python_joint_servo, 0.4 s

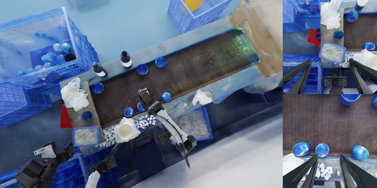R joints 16 95 82 -58 4 12, 364 -215 183, 34 2 -94, 7 -100 0, 54. L joints 12 76 99 -84 6 11, 272 351 337, 49 1 -87, -1 -100 -1, 95. Camera 293 -151 1026, 14 -6 -99, -38 -92 0
right.servo_j([0.288, 1.660, 1.432, -1.006, 0.076, 0.205])
right.gripper.move(0.054)
left.servo_j([0.211, 1.324, 1.720, -1.463, 0.097, 0.197])
left.gripper.move(0.095)

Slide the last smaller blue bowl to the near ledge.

right.servo_j([0.063, 1.391, 1.494, -1.263, 0.010, 0.010])
right.gripper.move(0.079)
left.gripper.move(0.096)
